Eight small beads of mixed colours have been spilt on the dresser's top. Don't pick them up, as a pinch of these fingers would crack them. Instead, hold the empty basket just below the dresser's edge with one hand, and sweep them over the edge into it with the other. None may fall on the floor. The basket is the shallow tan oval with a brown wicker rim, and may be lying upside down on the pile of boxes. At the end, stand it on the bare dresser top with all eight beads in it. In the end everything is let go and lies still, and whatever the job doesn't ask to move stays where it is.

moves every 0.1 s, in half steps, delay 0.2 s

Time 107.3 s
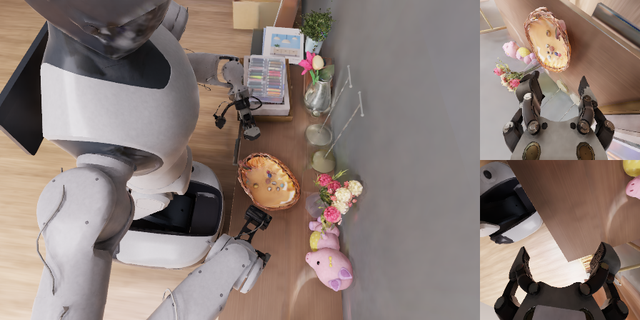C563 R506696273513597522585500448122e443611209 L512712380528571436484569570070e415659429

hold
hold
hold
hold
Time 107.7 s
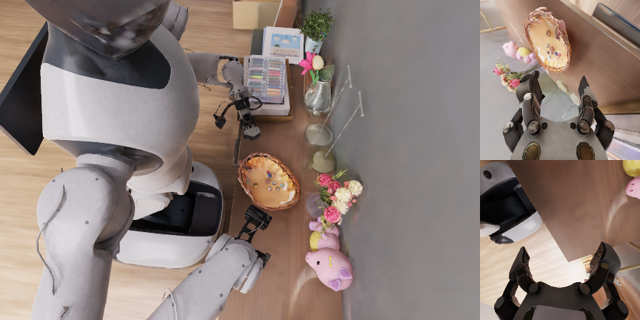C563 R506696273513597522585500448122e443611209 L512712380528572436484569570070e415659429

hold
hold
hold
hold
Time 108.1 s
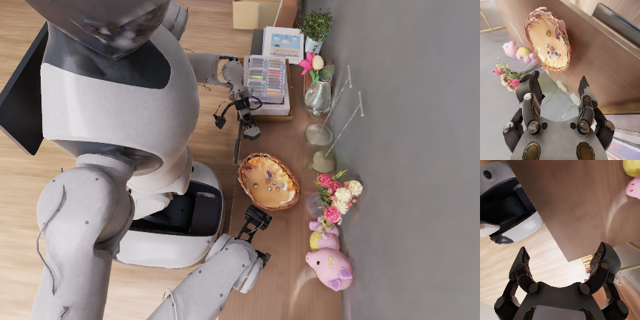C563 R506696273513597522585500448122e443611209 L512712380528572436484569570070e415659429

done
